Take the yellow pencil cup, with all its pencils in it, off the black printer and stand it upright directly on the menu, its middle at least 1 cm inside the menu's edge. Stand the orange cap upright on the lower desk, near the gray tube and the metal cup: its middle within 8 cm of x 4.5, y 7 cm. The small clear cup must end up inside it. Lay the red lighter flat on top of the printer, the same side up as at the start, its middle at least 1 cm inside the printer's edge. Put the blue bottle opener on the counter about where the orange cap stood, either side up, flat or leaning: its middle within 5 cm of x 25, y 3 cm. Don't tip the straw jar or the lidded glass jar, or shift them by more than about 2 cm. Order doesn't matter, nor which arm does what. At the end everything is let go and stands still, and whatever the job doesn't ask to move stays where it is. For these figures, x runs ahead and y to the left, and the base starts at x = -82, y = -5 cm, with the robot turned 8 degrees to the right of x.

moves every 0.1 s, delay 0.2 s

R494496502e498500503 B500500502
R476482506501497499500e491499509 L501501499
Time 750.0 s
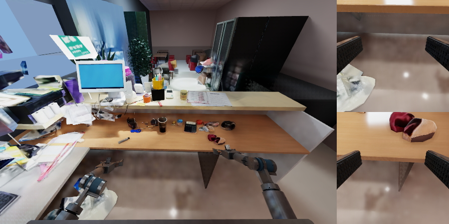C534 R598690400498565576600500502093e605643255 L398704384496567574600503502092e397646239 E500534

R455465511502495497500e483498517 L501502498
R439446514503495496500e475495526 L500501499
R432427513504495495500e469492533
R431410510507497494500e465487537
R434396503509500494500e462483538
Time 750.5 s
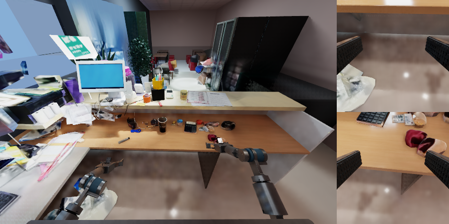C534 R577669404497564577600495507093e595640265 L398703385496567574600503502092e397646239 E500534

R441386493512503495500e460479538
R451382483514505498500e460476535
R460385473515506500500e462473531
R469393465515508503500e465472527
R476408460515508505500e469474522
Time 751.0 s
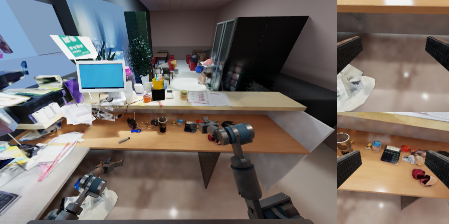C534 R552618400506549587599489499093e579632282 L399703385496567574600503502092e397646239 E500534

R483427461513506506500e475478516
R489448468509504506500e481483511
R493469480506502504500e488489506
R496487492503500501500e496496502
R498497498
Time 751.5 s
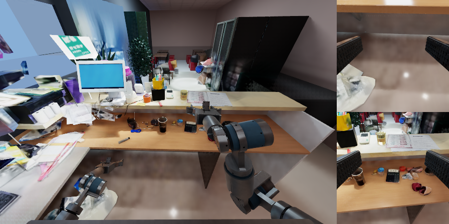C534 R543580383514530594599500486093e565621291 L399703385497567574600503502092e397646239 E500534

R498498499
R498498499
R498499499
R499499499
R499499500
L506497503500500499500e501500504
L524492511499501495500e504500514
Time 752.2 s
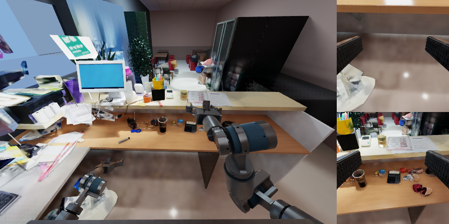C534 R542578382513529595599501486093e565620292 L399703385497567574600503502092e398646241 E500534

L547482522499501491500e508499528
L571469531498503488500e512496541
L590457534497505487500e516492553
L604443532497507486500e519486561
L611432525496509488500e521478566
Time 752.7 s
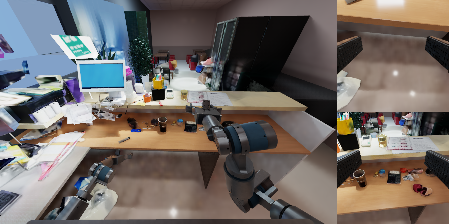C534 R542578382513529595599501486093e565620292 L421695394508569572599489500092e401644253 E500534

L612423514495511491500e523469570
L607417502495512495500e525461570
L595417489496512500500e525453566
L580420479497511505500e525447560
L562427473499509509500e525443552
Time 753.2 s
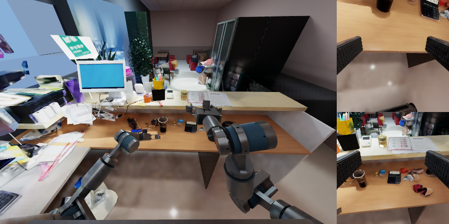C534 R542578382513529595599501486093e565620292 L483654400533573560594471483092e414626290 E500534

L544435470501507511500e524442542
L528444472502505513500e522444534
L515453476503502514500e520448526
L506462481504501512500e516456518
L501472486503500509500e511468511
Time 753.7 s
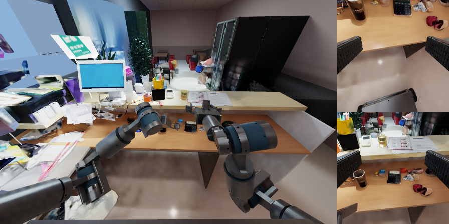C534 R542578382513529595599501486093e565620292 L504625387525578557596488474092e424602310 E500534

L499484492502500505500e507481506
L500494498e502493502
hold
hold
hold
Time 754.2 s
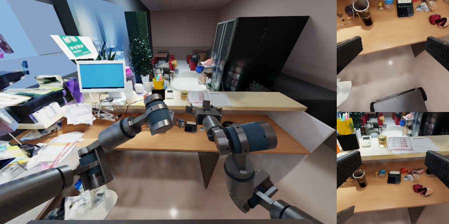C534 R542578382513529595599501486093e565620292 L505614382518578560596499473092e429589315 E500534

hold
B505502501
B510503502
B514504502
B518505502
B519506503
B519506503
B519506503
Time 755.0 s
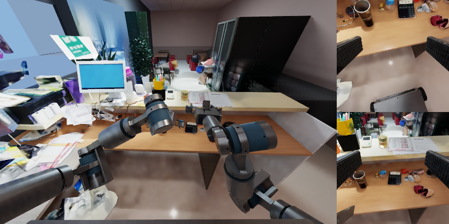C534 R541578382513529595599501486093e563620292 L504615381518578560596499473092e428590315 E500534

B519506503
B518506503
B518506503
B518506503
B519506503
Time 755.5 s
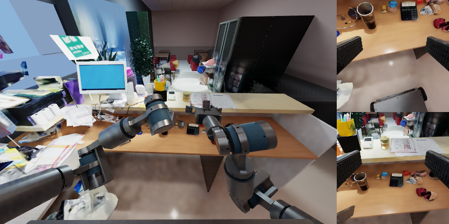C534 R545575383513529595599501486093e567616293 L508611383518578560596499473092e432586317 E500534

B519506503
B519506503
B519506503
B519506503
B519506503
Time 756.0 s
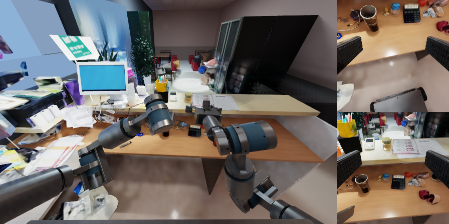C534 R543581383512529595599501487093e566623294 L505617383517578560597499474092e430593316 E500534

B519506503
B519506503
B519506503
B518506503
B518505503
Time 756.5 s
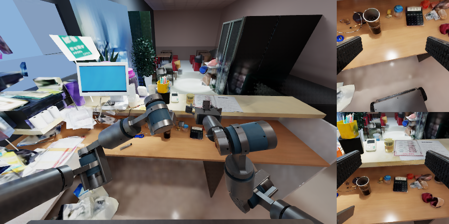C534 R542577379515529594599501484093e562619289 L504613379519578559596499471092e427588314 E500534

B518505503
B519505503
B519506503
B519506503
B519506503
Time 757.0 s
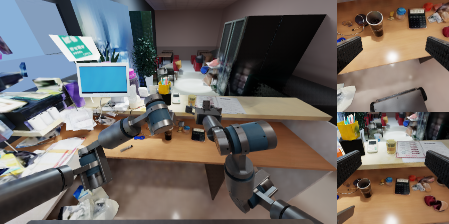C533 R541578387513529595599501486093e564620297 L504614386517578560596499474092e428589319 E500534

B519506503
B519506503
B519506503
B519506503
B519506503
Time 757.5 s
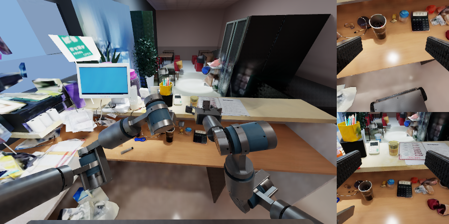C534 R543579386513529595599501486093e566621296 L505616385517578560596499474092e430591319 E500534

B518506503
B518506503
B518506503
B519506503
B519506503
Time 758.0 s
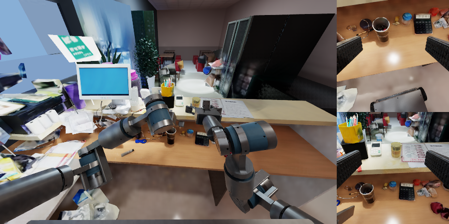C534 R545578378513529595599501486093e568620288 L508614378517578560596499473092e432590311 E500534

B519506503
B519506503
B519506503
B519506503
B519506503
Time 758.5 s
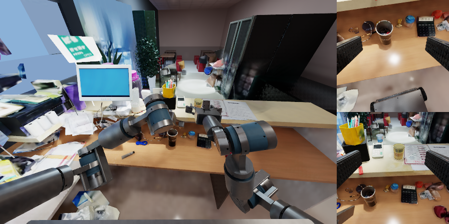C534 R540578381514529595599501486093e562620291 L503614381518578560596499473092e427589315 E500534

B519506503
B519506503
B519506503
B518506503
B518506503
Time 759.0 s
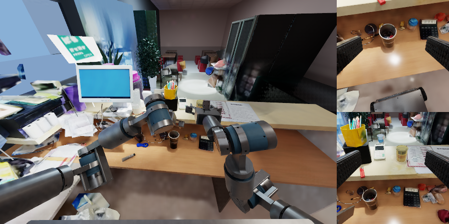C534 R537579384513529595599501486093e560621295 L500615384517578560596499473092e424590317 E500534

B518506503
B519505503
B519505503
B519506503
B519506503
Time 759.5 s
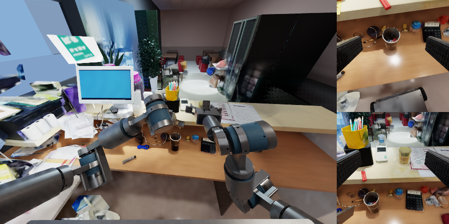C534 R537579383514529595599501485093e559620293 L500615383518578560596499472092e423590317 E500534

B519506503
B519506503
B519506503
B519506503
B519506503
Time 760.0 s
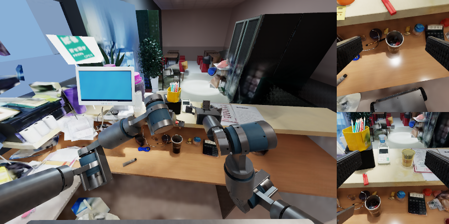C534 R541578383514529595599501486093e563620293 L504615383518578560596499473092e428590316 E500534

B518506503
B518506503
B518506503
B519506503
B519506503
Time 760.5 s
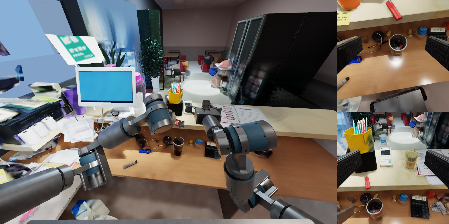C533 R542577384513529595599501486093e564619294 L505614384517578560596499473092e429589317 E500534

B519506503
B519506503
B519505503
B519505503
B519505503
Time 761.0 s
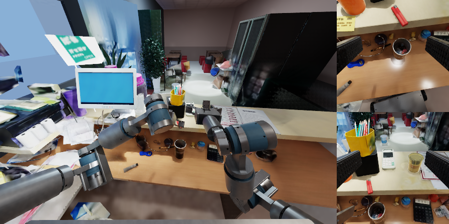C535 R544580382514529595599501485093e566622292 L507617382518578560596499472092e430592316 E500534

B519506503
B519506503
B519506503
B519506503
B519506503
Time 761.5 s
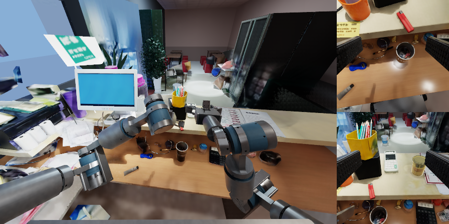C534 R543581383514529595599501485093e564623293 L506617383518578560596499472092e429592317 E500534

B518506503
B518506503
B518506503
B519506503
B519506503
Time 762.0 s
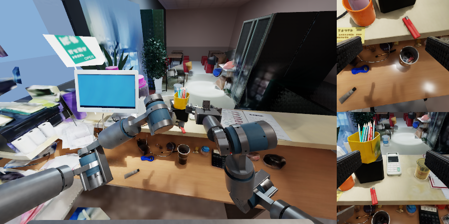C534 R541577384514529595599501485093e562619293 L504614384518578560596499472092e427589318 E500534

B519506503
B519506503
B519506503
B519506503
B519506503
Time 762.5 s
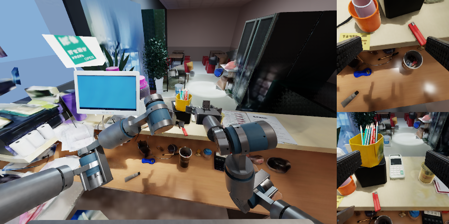C534 R543575383515529595599501484093e563617292 L505611383518578559596499471092e428586318 E500534

B519506503
B519506503
B519506503
B519506503
B519505503
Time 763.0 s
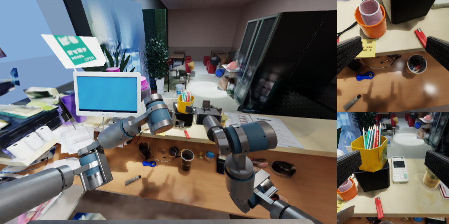C534 R542578380514529595599501485093e564619290 L505614380518578560596499472092e429589314 E500534

B519505503
B518505503
B518506503
B518506503
B519506503
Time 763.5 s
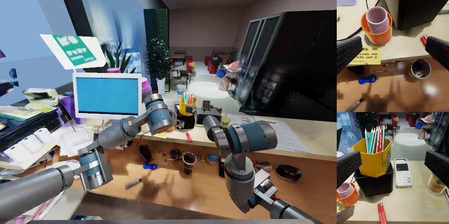C534 R541573382514529595599501485093e563614291 L504609382518578560596499472092e427584316 E500534

B519506503
B519506503
B519506503
B519506503
B519506503
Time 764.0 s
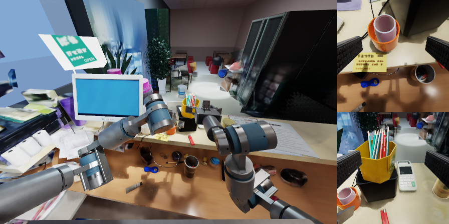C534 R542583382514529595599501485093e564625292 L505619382518578560596499472092e428594316 E500534

B514504502
B509503501
hold
hold
hold
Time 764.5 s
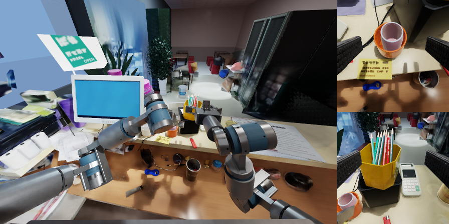C534 R542578382514529595599501485093e564620292 L505614382518578560596499472092e428589316 E500534

hold
R501500500499501500500 L500501500499501501500
R501500501499502501500 L500501501499503502500
R502501503497503502485 L499503502497509502500
R503502504495504502485e499484515 L498505503495513503500
R504502506494506504470e497479518 L497507505494514504500
R505503508493507504480 L498507505493515504500
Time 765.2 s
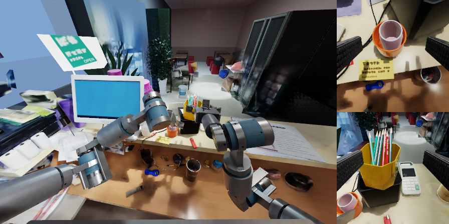C534 R542579382516532593598502483083e562618293 L505616382520581555593502463092e427588317 E500534

R506504510493508504472 L498507505493515504500
R505505511494507504484 L498508505493515504500
R503503506496504502491 L499505503496509502500
R503503506497503501492e504492508 L499505503496508502500e495487504
R504506509498503502492e506493509 L500509504495512503500e498482505
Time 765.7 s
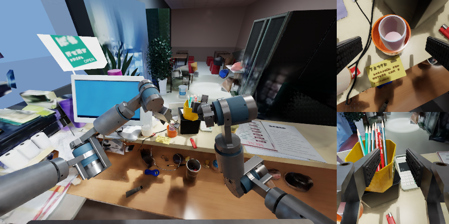C534 R545581387524544586595505471041e559609299 L503620385527588538579502439092e423582319 E500534

R504505508498502501495 L499507504496509502500
R503504507 L501507503497506501500
R503504507 L502509503497506502500
R503505507 L502509503497505502500
R502505506 L502507502498504501500
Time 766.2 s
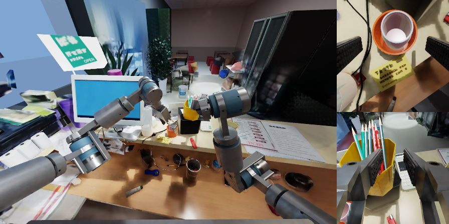C534 R546583391525546585595506469034e560607301 L503626387527592528569502427092e422577321 E500534

R502504505 L502507502
R502503504 L502507502
R502503503 L503506502
R501503503 L502506501
R501502503e505498504 L502506501
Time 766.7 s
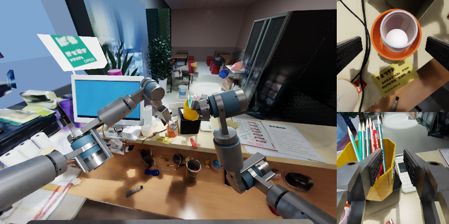C534 R547585394525546585595506469034e562608301 L504628388528593526566501425092e424575321 E500534

R501501503e505498504 L502505501
R502501502 L502504501
R501502502 L501504501
R501501502 L501504500
L501502500
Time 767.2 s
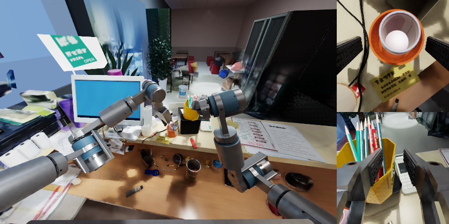C534 R548586395525546585595506468034e563608302 L505630389528592526566501425092e424576320 E500534

R501501501 L501502500e498496501
R501501501 L501503501
R501501501 L501505501
R501501502 L501504501
R501501502 L501504501
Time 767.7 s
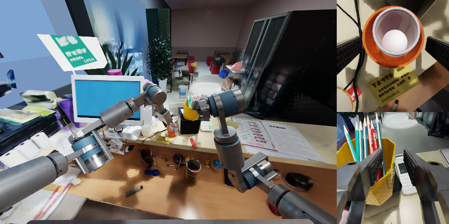C534 R548587396525546585595506469034e564608302 L506633389528593525566501425092e424576320 E500534

R501501501 L502504500
R500501501 L501504501
L501502501
R501501500500501501466 L501500500500501500462
R501501500500501501466 L501500499500501500462
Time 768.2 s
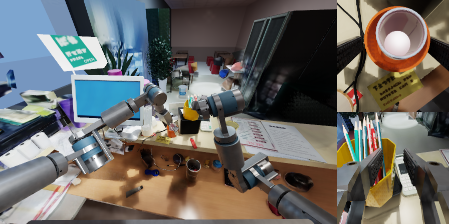C534 R548587397525546585595506469034e564609302 L506634390528592526566501425092e425576320 E500534

R500500500500500500479 L500500499500501500472
L500500500500500500486
L500500500499500500486
L500500500499500500486
R501497500 L499495496
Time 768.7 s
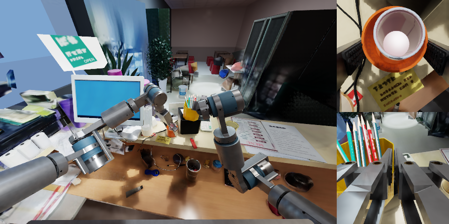C534 R548588397525546585595506468002e564609302 L506634390528592526566501425069e425576320 E500534

R501495500 L499490493
R501496500 L500492494
R503495499 L498496492
R504494498 L498498488
R504493498 L497499487
